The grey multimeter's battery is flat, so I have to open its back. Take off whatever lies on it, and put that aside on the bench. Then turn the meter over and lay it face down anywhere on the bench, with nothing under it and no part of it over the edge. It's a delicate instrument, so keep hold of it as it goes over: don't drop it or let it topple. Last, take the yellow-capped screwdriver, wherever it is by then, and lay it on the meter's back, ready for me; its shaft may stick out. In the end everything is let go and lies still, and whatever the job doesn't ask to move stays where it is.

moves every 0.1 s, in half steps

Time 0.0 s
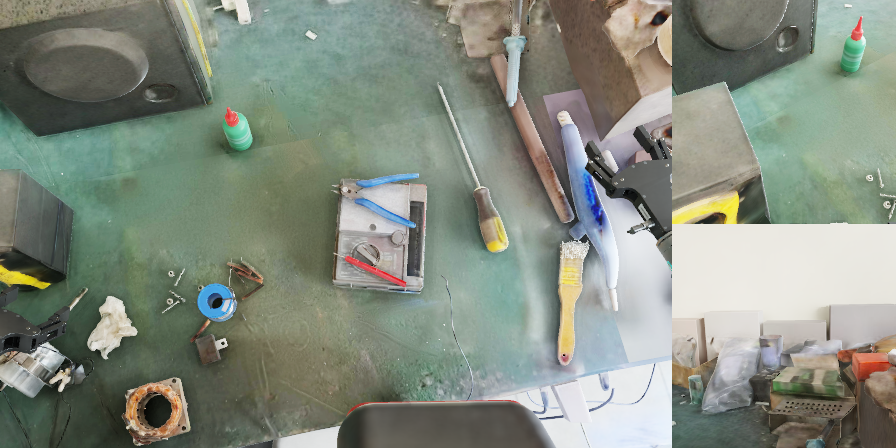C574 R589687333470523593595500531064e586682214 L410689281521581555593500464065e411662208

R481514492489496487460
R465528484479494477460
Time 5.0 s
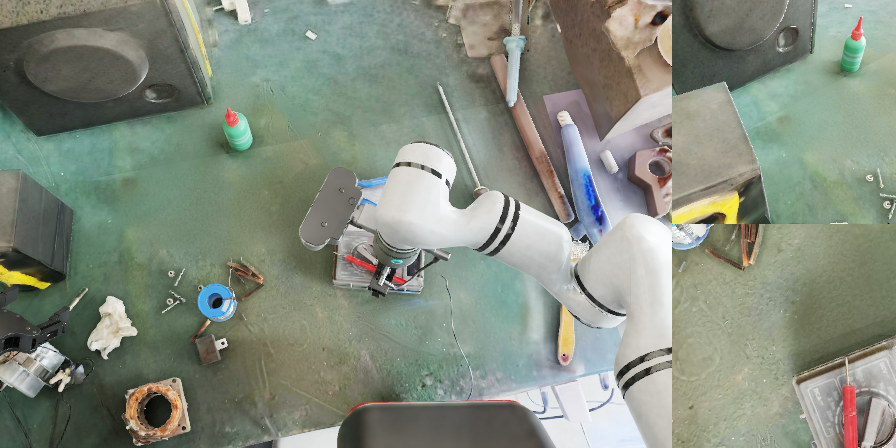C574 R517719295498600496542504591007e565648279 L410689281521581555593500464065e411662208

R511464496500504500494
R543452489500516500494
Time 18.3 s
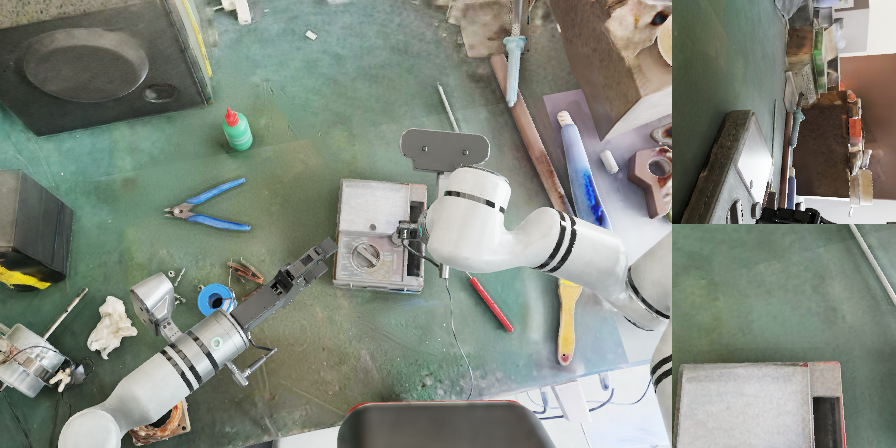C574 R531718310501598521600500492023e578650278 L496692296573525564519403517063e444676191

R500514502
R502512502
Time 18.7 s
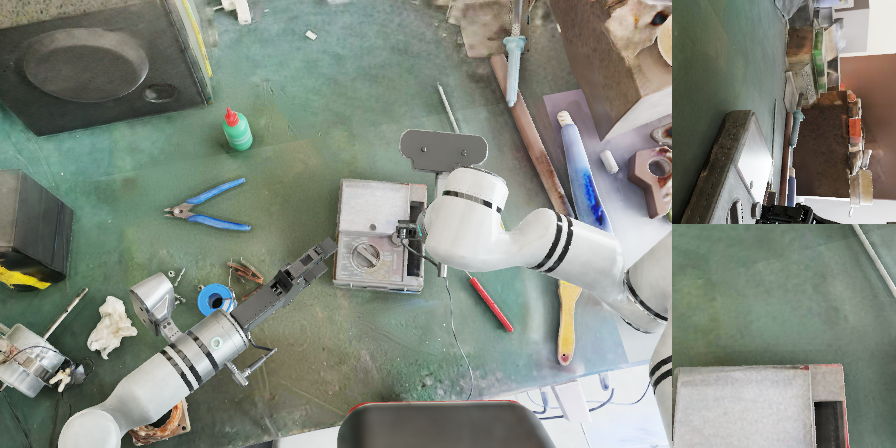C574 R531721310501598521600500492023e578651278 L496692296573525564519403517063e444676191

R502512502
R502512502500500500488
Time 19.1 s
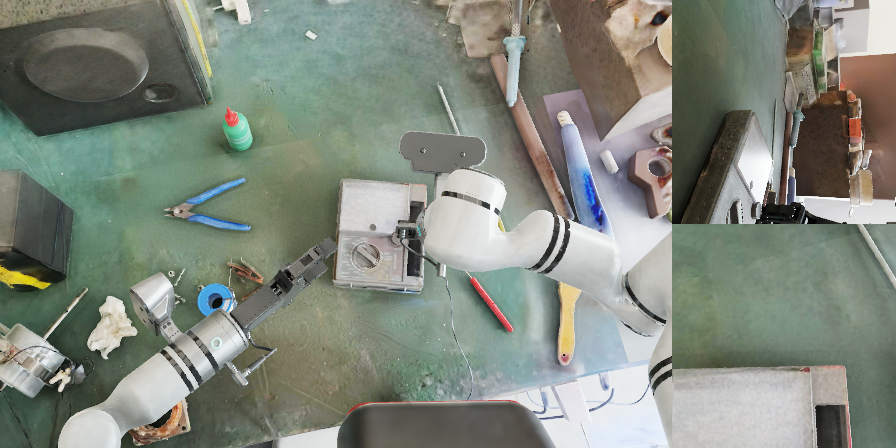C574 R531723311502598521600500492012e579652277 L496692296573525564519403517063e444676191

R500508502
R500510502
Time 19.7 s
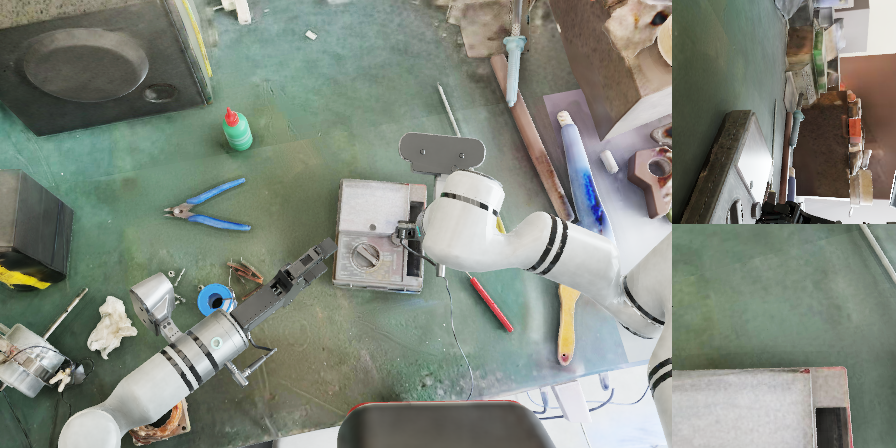C574 R531724311502598521600500491001e579652277 L496692296573525564519403517063e444676191

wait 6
R500488500
R500478500
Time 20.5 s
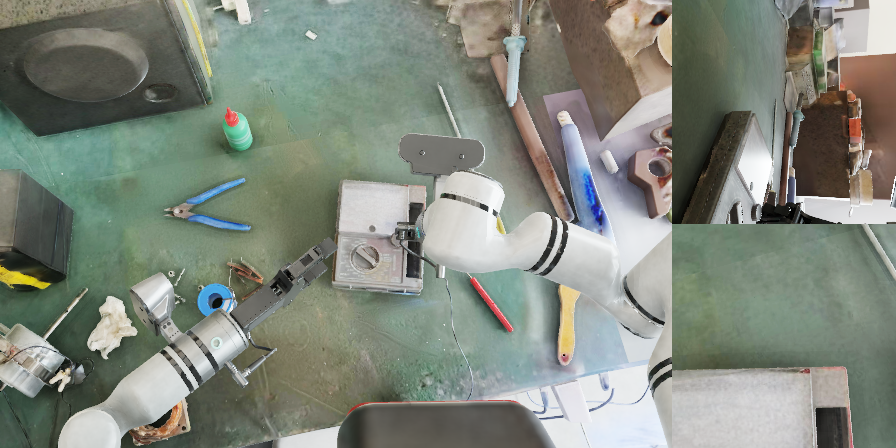C574 R531724311502598520600500492001e579652277 L496692296573525564519403517063e444676191

R498460508498490502500 Le472490496
R499450514497480503500 Le464488496
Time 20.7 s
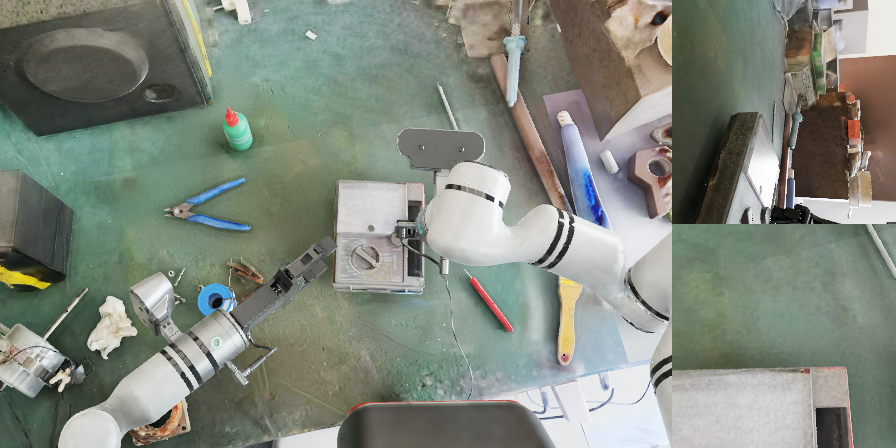C574 R530719311499598519600501498001e579650278 L496692296572525564519403516063e441675191

R495446523493462511500
R492444529490442516500
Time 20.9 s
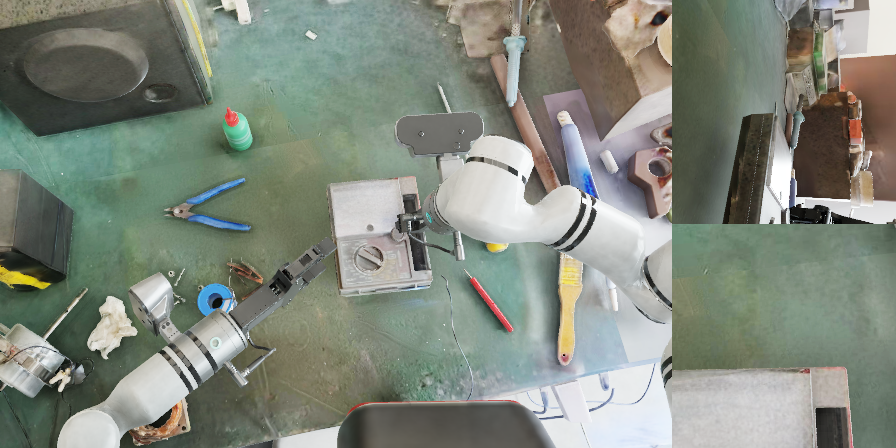C574 R529714313492599514598506517001e582646280 L496692296572525564519403517063e439674191

R487442538492434525500 L507498504
R485444540494430527500 L510498508e478496507
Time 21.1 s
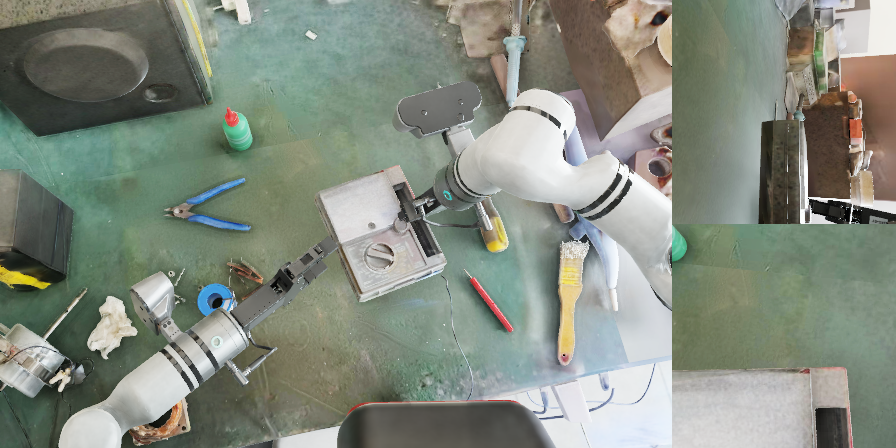C574 R528709316479598507589515544001e585642281 L497692297572525564519403517063e439674191

R488454534495444523500 L510498510e473496510
R488460526497458522500 L508498510
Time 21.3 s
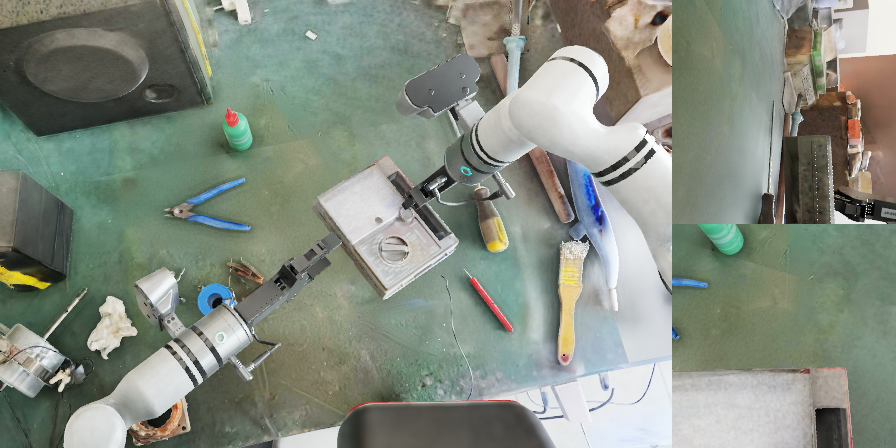C574 R527705319471596501576523560001e585639282 L498692298572525564519403517063e436674192

R493476513499480512500 L505500505
R499490506
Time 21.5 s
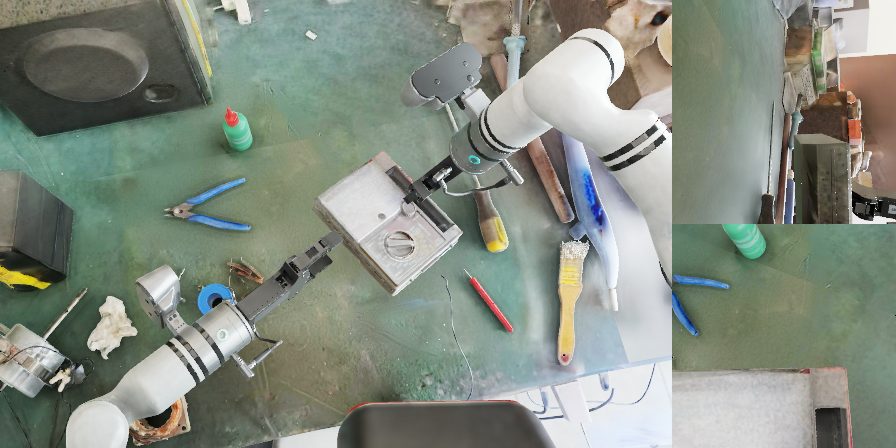C574 R526703320468595499573525564001e585638282 L498692298572525564519403517063e436674193

R498494502
R498496502
R498496502
R498496502
R500496502
R500496500
R498496500
R498496502
hold
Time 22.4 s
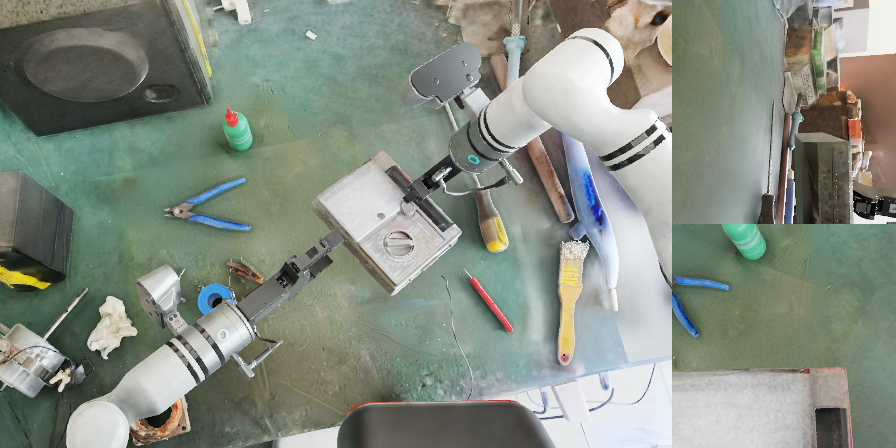C574 R526703321468595499573525564001e585637282 L498692298572525564519403517063e436674193

hold
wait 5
R502498500498500502500 L507502506
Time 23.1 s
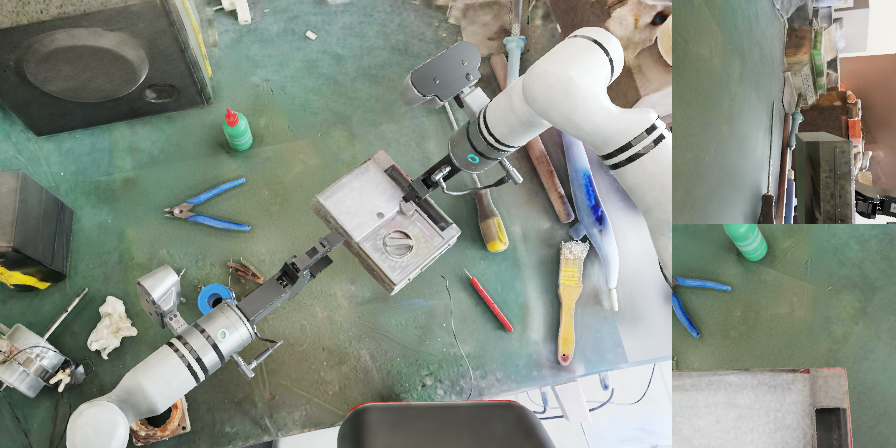C574 R526703321467595499573526564001e585637282 L498692298572525564519403517063e436674193

R500500500497500503500 L514504511
R500500498497500503500 L522506519
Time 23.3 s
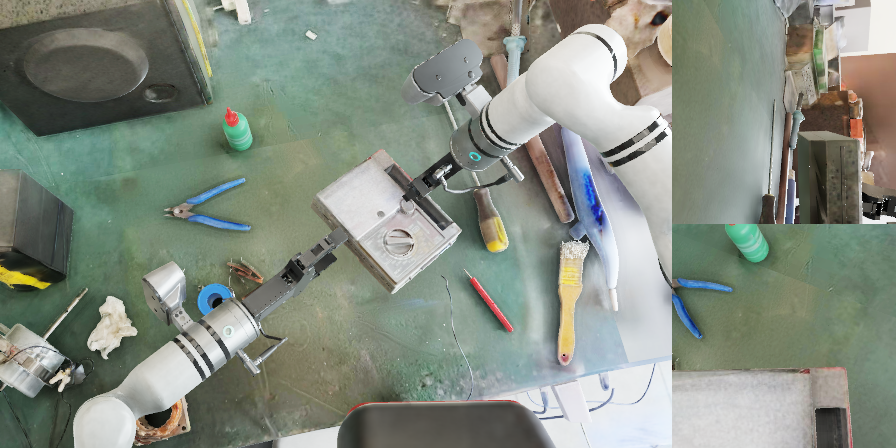C574 R526703321466594498572527564001e585637282 L500693300572526564519403517063e437675195

R500500498497500503500 L525508524
L529508525e487506530
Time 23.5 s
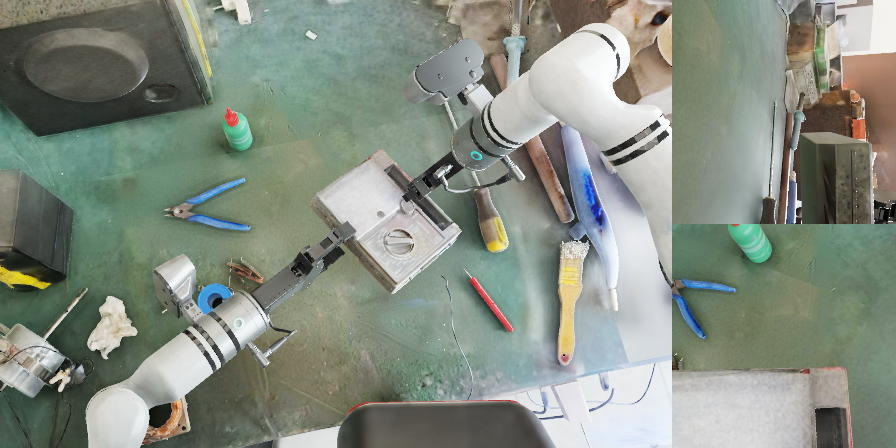C574 R526703321465594497572529563001e585637282 L503694302572525564519403517063e437677197

L529506525e483504531
L520508521
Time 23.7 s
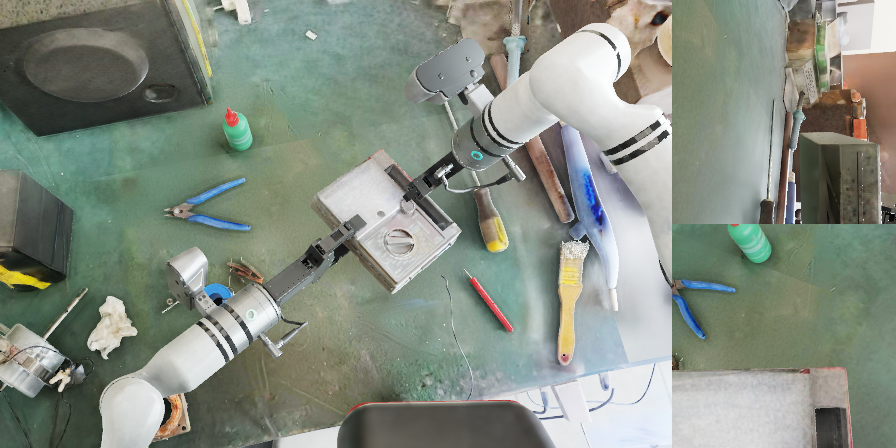C574 R526703321465594497572529563001e585637282 L505695304573525564519403517063e436677199

L516506518
L510500508500500500460
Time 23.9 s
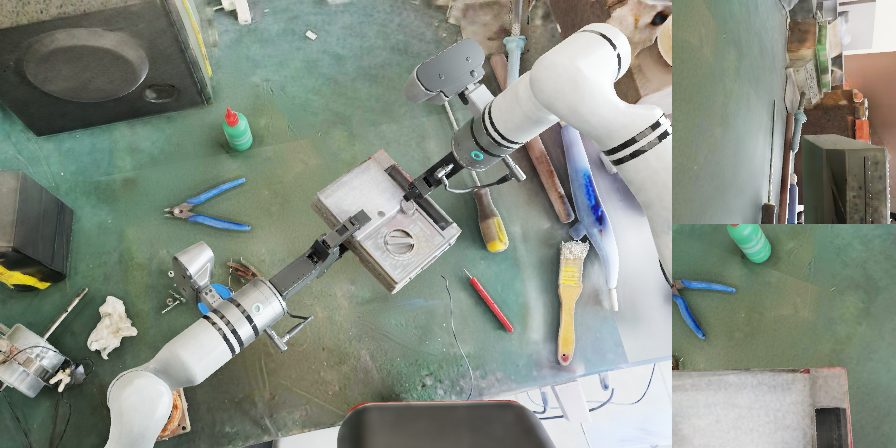C574 R526703321465594497572529563001e585637282 L507696306572526564519403517063e436678201

L503498503500500500460e489498506
L500498502500500500460e487496503
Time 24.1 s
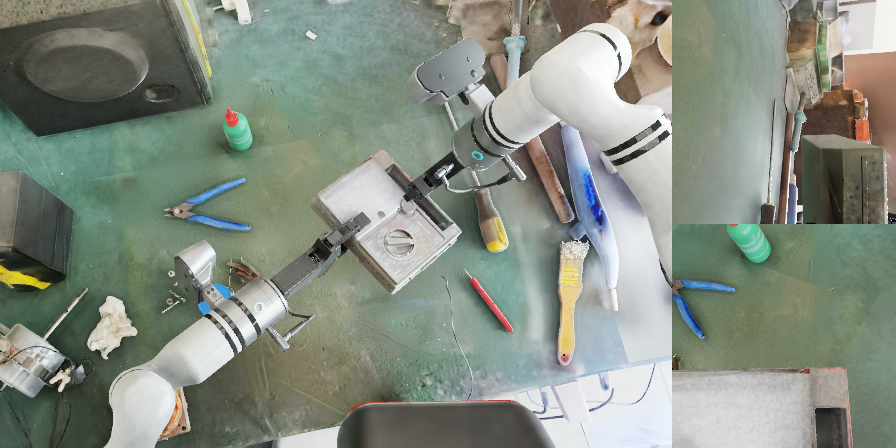C574 R526703321465594497572529563001e585637282 L507696306572526564519403517041e436678202

L500498500500500500460
L500498500500500500460
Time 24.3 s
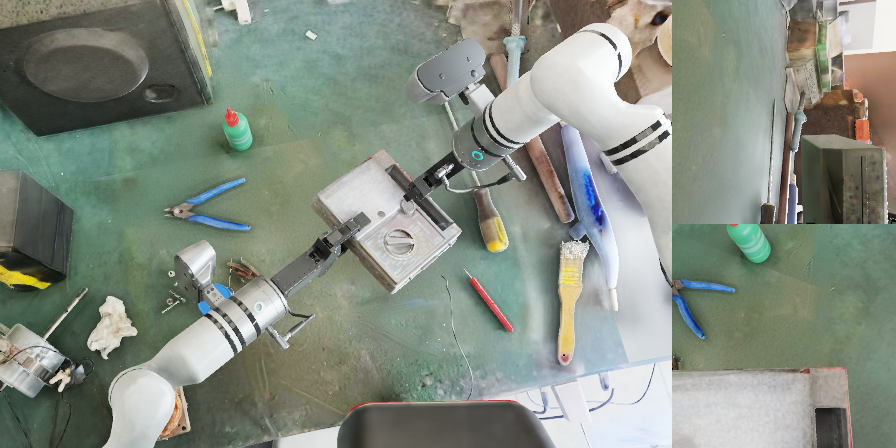C574 R526703321465594497572529563001e585637282 L507696306572526564519403517041e435678202

L500498500500500500460
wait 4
R500498500498500500515
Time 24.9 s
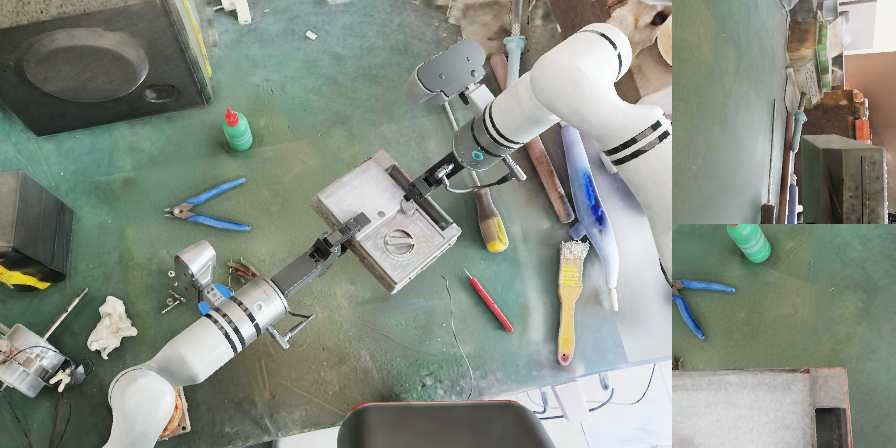C574 R526703321465594497572529563002e585637282 L507696306572526564520403517041e435678202

R500498500498500500515
R502498500500500500512
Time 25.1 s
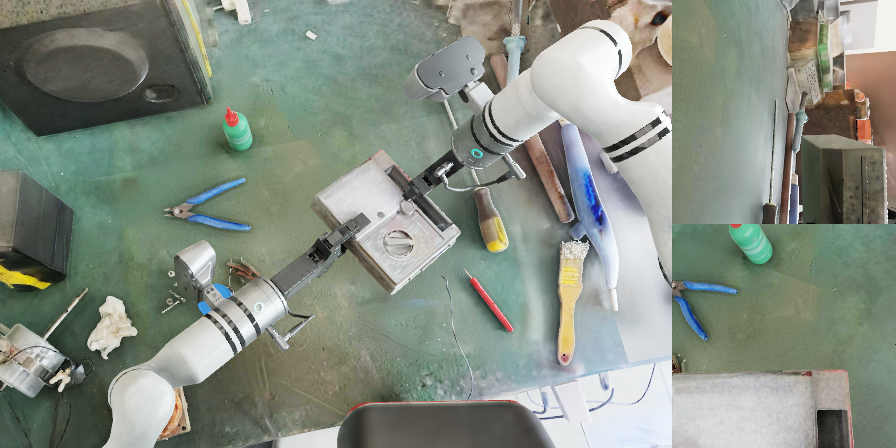C574 R525702321464593496572530563014e585637283 L507696306572526564520404517041e435677202

R504498501 Le481494504
R507484504 Le476492505
